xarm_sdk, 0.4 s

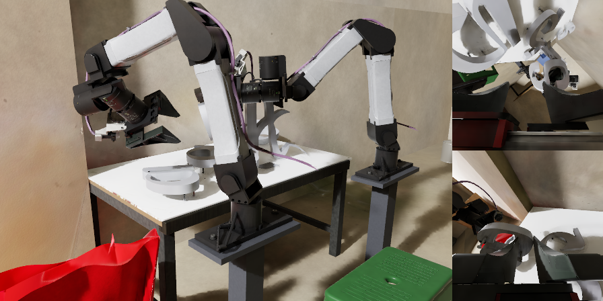R 337 100 195, 75 66 -7, 54 -67 -51, 32. L 280 269 168, 12 -76 -64, 63 -45 64, 79. Camera -538 835 378, 71 -65 -26, -67 -74 0
right.set_servo_cartesian([337.5, 100.4, 195.3, -98.3, -58.7, -41.6])
right.set_gripper_position(310)
left.set_servo_cartesian([279.8, 268.7, 167.7, 135.3, 25.0, 31.9])
left.set_gripper_position(772)

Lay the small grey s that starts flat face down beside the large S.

right.set_servo_cartesian([378.4, 62.7, 251.8, -109.3, -46.6, -47.3])
right.set_gripper_position(0)
left.set_servo_cartesian([286.1, 306.6, 145.6, 145.1, 11.6, 20.4])
left.set_gripper_position(599)
